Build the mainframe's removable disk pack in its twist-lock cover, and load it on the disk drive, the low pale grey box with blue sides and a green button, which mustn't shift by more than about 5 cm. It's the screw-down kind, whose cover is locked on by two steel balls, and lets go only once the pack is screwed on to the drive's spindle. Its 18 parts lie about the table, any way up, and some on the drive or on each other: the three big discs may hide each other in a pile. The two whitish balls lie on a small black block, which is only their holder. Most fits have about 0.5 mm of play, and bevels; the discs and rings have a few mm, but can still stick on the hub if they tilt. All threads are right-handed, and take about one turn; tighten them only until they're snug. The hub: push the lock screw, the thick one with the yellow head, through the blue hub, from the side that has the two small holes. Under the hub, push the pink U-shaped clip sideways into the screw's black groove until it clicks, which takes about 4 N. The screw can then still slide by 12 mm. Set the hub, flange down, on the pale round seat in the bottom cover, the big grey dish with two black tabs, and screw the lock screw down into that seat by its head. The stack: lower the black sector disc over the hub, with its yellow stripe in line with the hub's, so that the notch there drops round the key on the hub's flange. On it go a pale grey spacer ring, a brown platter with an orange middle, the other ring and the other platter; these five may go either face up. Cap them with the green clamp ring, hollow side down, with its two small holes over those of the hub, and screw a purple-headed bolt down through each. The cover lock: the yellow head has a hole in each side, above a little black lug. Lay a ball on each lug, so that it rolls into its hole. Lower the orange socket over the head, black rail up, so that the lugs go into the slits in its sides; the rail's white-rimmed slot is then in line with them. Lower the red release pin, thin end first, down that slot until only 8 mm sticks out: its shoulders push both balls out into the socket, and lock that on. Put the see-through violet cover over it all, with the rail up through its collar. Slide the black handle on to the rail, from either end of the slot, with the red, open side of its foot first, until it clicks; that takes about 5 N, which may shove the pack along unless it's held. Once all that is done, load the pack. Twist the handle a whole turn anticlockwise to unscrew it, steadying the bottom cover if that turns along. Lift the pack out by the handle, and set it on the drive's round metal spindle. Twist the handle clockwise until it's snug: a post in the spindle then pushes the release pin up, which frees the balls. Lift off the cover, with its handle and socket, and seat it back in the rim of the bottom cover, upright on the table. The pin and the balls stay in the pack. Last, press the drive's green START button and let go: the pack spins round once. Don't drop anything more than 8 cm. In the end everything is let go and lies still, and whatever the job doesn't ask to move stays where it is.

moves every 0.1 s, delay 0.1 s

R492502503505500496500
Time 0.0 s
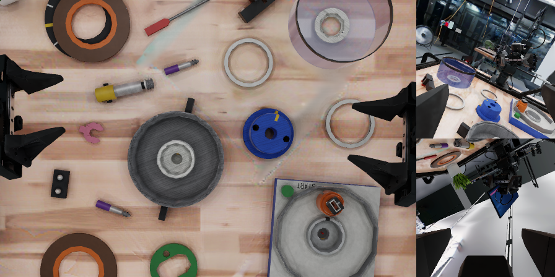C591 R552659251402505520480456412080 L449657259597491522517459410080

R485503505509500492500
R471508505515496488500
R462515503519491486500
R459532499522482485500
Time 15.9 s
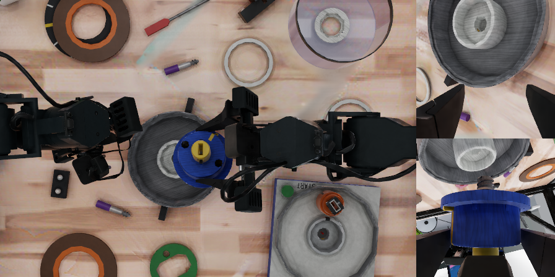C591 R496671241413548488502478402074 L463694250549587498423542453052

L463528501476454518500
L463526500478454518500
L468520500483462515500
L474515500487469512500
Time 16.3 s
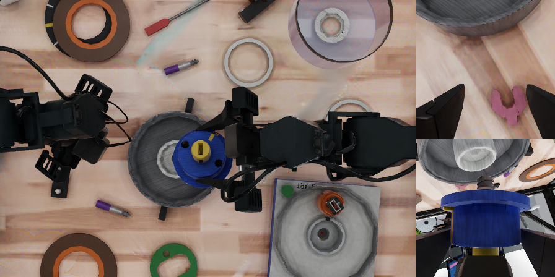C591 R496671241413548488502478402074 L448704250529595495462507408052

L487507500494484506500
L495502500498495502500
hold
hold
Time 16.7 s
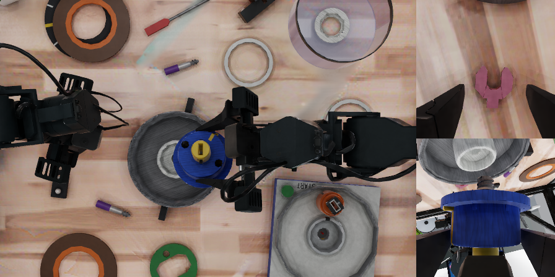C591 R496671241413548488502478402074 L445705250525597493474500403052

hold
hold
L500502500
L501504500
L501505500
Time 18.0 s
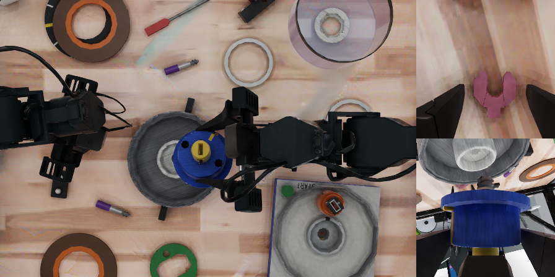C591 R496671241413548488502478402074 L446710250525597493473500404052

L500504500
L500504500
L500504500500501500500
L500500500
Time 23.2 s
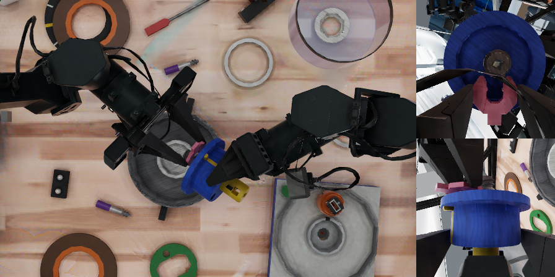C591 R503661232418527450533595498074 L496658241577497437560535572037

L500503498
L500504498
L500504498
L500504498
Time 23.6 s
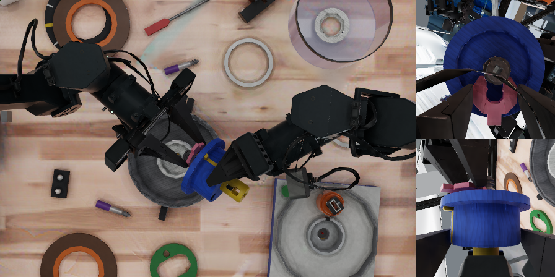C591 R503661232418527450533595498074 L496659241578497437560535572037

L500503498
L500504499
L500504498
L500504497
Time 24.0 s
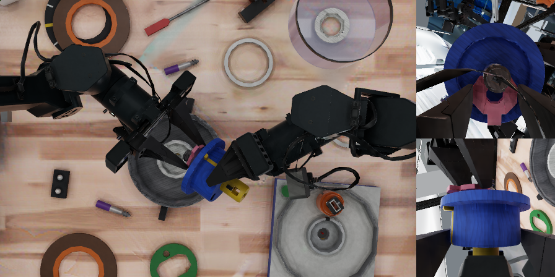C591 R503661232418527450533595498074 L497660240578497437560535572037

L500503498
L500504498
L500503498
L500503498
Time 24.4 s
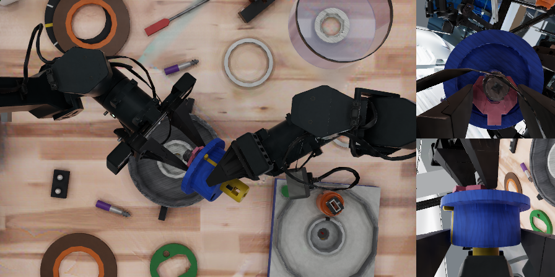C591 R503661232418527450533595498074 L497662239578497437560535572037

L500504498
L500504498
L500504498
L500505498
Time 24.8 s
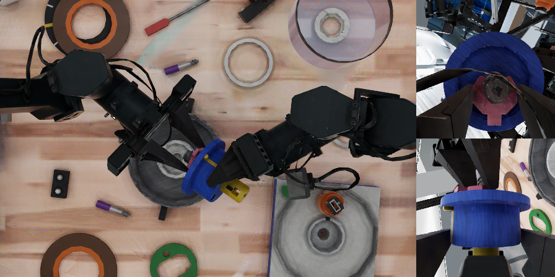C591 R503661231418528450533594498074 L497662239578497437560534573037

L500505497
L500506497
L499506497
L500505499
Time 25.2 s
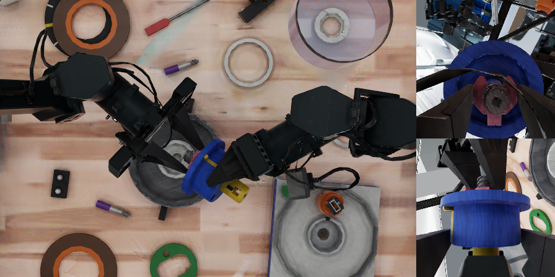C591 R503661232418527450533594498074 L497664238578497437560534572037

L500504499
L500503498
L499503499
L500502499
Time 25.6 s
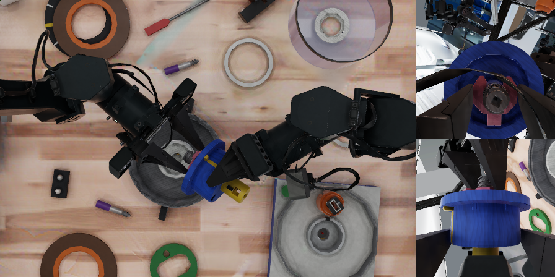C591 R504662231418528450533594498074 L497664238578496437560534573037

L499502499
L500502499
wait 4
L499502500500500501514
L500501500500500501514
L500501500500500500512
R501503499
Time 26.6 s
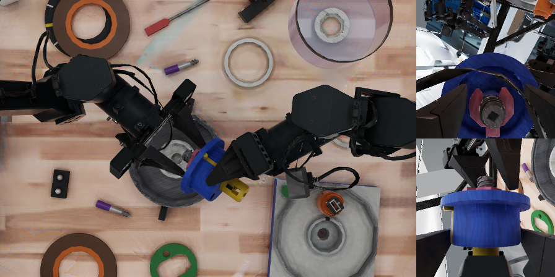C591 R503660232417527451532595498074 L497666238578498437559535573049

R501503500
hold
hold
L497493505
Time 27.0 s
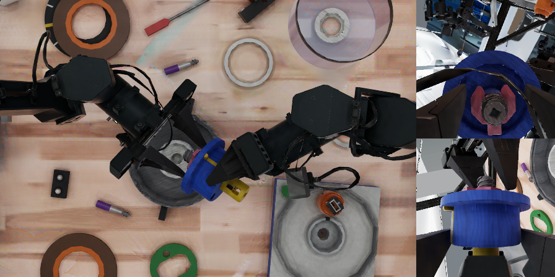C591 R503661232417527450532595498074 L497666238578497437559535573049

L495486511
L492481516499500501500
L491479517499500502500
L488488516487499515500
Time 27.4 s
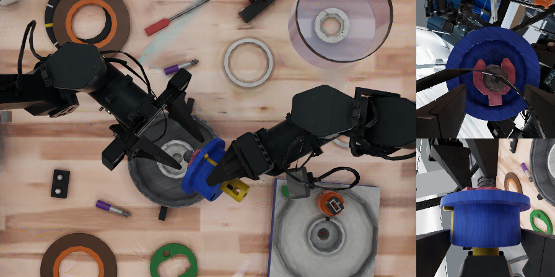C591 R503661232418527450532595498074 L494659243578497438559536572049

L486498514475498527500
L487512509465497536500
L488519504463496537500
L488523501461495538500
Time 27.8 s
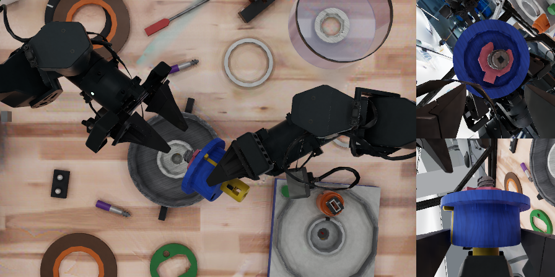C591 R503661232418527450533595498074 L489662246580506440531582548049

L487523501461494538500
L485521502461492537500
L484520503461491537500
R495504501493506495490 L483519503461490536500
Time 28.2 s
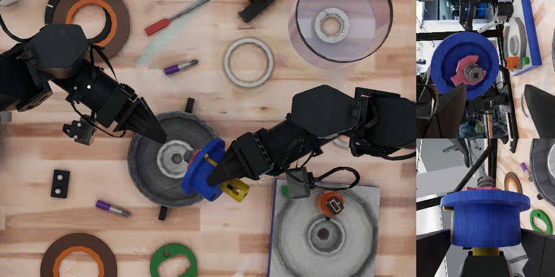C591 R503661232418527450533595498074 L483670247581515443479598496049

R489507503487511490490 L482517502461490536500
R481511505477518484490 L481517501460489536500
R477513507471522481490 L480517501460488536500
R476515507465527480490 L480516500461487534500
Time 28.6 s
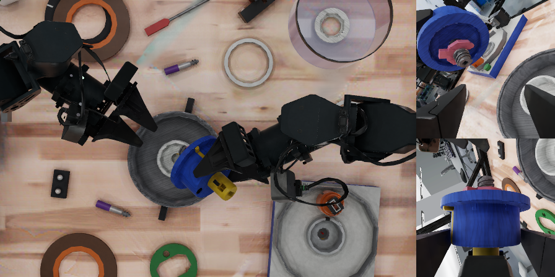C591 R497666233413533462546581465074 L475677248580524445443560444049

R476515508464530481490 L480516499462487533500
R479512506462532484490 L483513499469489527500
R481510507462533486490 L486510499475491522500
R483506507462533490490 L493505499487495511500
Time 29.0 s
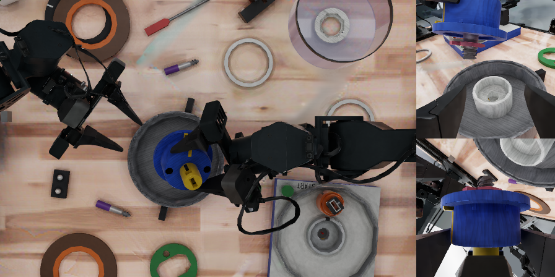C591 R489671236410541485533539414074 L468682247578530446442506419049

R485504506463534493490 L498502500496498503500
R489515505472527496490
R491526503481519499490
R495530502492508500490
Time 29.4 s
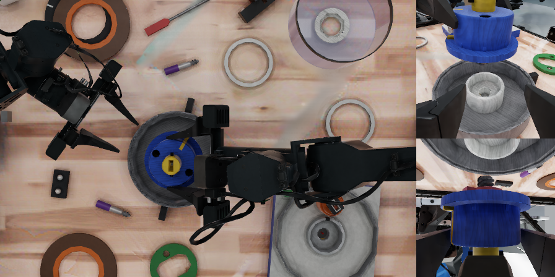C591 R484678238411546503497503400074 L468683247578530446443501418049

R498525501498502500490
R499514500
R500505500
hold
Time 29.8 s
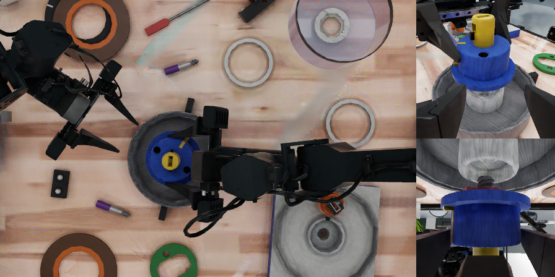C591 R484684239411546505495501400074 L468683247578530446443500418049

hold
R500501499
R500503499
R500504499
R501504499
R501504499
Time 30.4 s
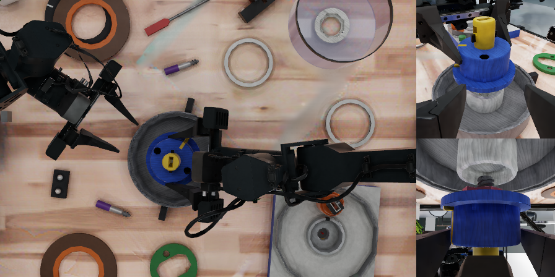C591 R484685238411546504495501400074 L468683247578530446443500418049

R501504499
R500505499
R500503500
hold
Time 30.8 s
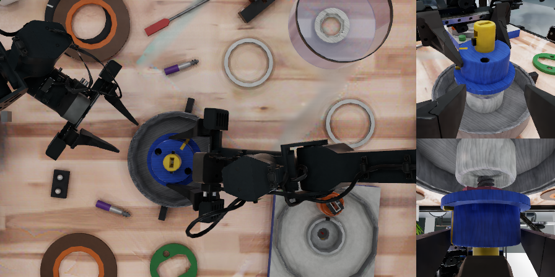C591 R484687238411546504495501400074 L468683247578530446443500418049

hold
R500501500
R500503500
R500504500
R500504500
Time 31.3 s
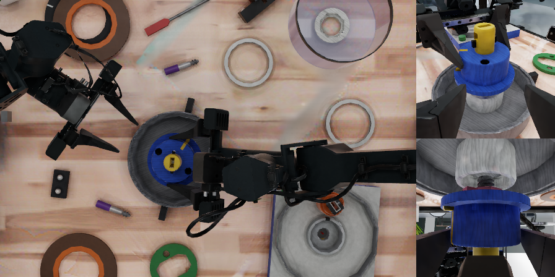C591 R484688238411546504495501400074 L468683247578530446443500418049

R500504500
R500504500
R500505500
R500504501
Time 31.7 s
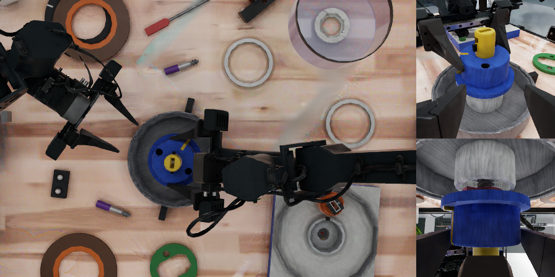C591 R484689238411546504495501400074 L468683247578530446443500418049

R500504501
R500505500
R500504500
R500504501
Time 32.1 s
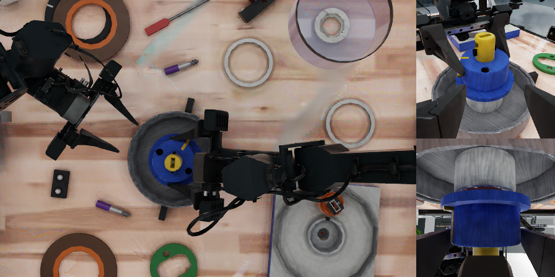C591 R484691238411546504495501400074 L468683247578530446443500418049

R500504500
R500505500
R500504500
R500504500
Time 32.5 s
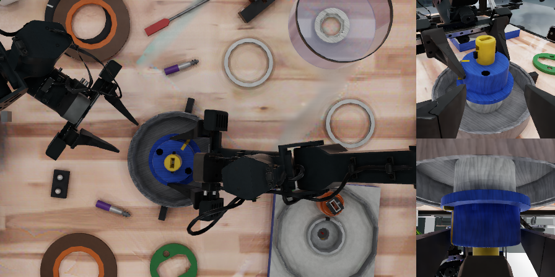C591 R484692238411545504495501400074 L468683247578530446443500418049

R501505500
R500505500
R500505500
R500504500
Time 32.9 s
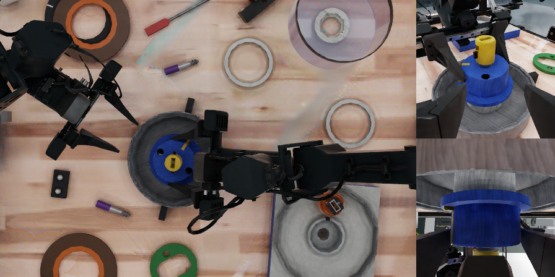C591 R484694238411545504495501400074 L468683247578530446443500418049

R500503500
R500503500
R501502500
R501502500
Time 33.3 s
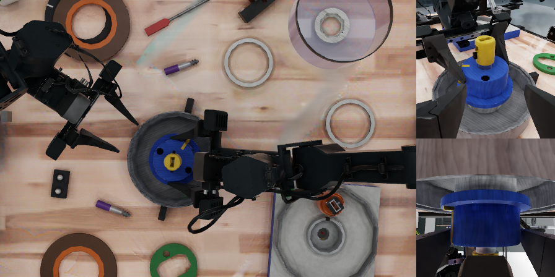C591 R484694238411545505495500400074 L468683247578530446443500418049

R501502500
R501502500
R500502500
R501502500
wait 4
R500501500500500499514
R500501500500500499507
R500501500500500500506
R499497500
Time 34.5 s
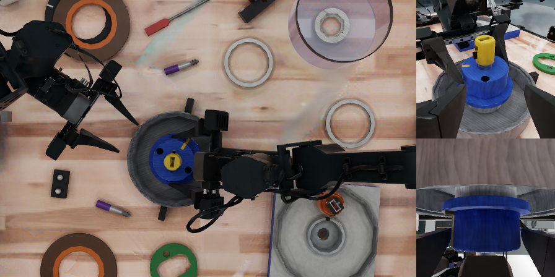C591 R484695238411546505495501400080 L468683247578530446443500418049

R499498500
hold
R503491500 L510494502494496508500
R506484500 L519488504488492515500
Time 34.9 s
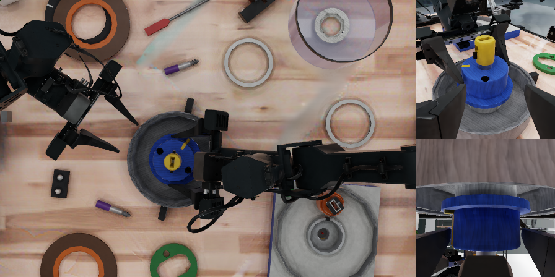C591 R485694238411546505495501400080 L469682247578531446444498417049

R509482500 L529480504479485525500
R510482500 L534477503474480531500
R513478500 L533476499472476536500
R514474500 L529479497472474538500
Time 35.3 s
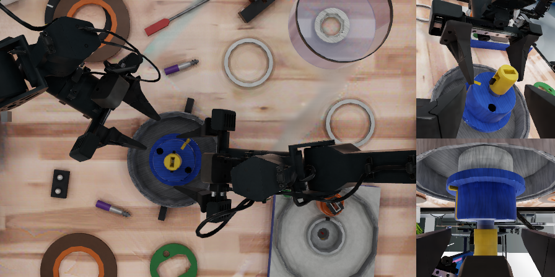C591 R488686238411546504496501400080 L481674249575546454477452415049

R529482507498499503500 L523483493474471538500
R543492513496498505500 L520486492476470538500
R552498515496497506500 L514492490479468538500
R554497513497497507500 L511495490482467538500
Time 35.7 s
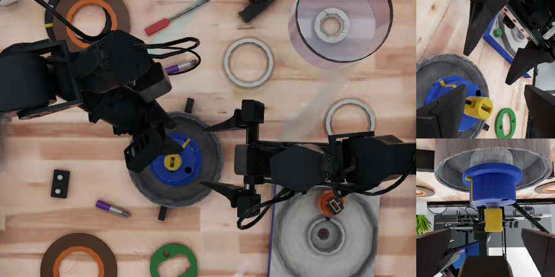C591 R503680242409541501497496400080 L490668246562569463541431440049

R548500509498498506500 L505499488488465537500
R539500506498499504500 L502501488491464537500
R520500502 L497504488497462536500
R506500501 L493504490501461535500
